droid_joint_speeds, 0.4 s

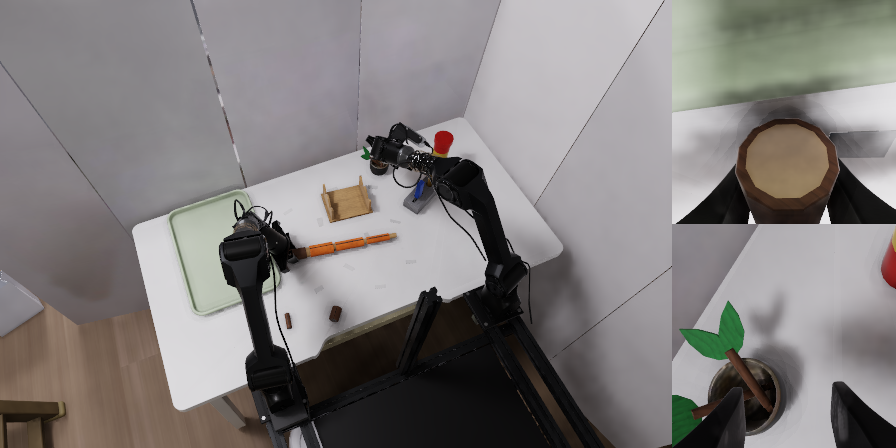R joints 21 127 -97 -46 55 106, 512 -254 125, 45 -44 -78, -83 -53 -18, 39. L joints -11 126 -73 -37 48 -64, 355 140 19, -8 -45 -89, 99 -17 -1, 34. Camera -333 279 1292, 49 -20 -85, -38 -92 -1

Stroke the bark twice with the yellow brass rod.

[-0.29, -0.27, 0.03, 0.72, 0.04, -0.26, 0.58, 0.00, 0.00, 0.00, 0.00, 0.00, 0.00, 0.77]
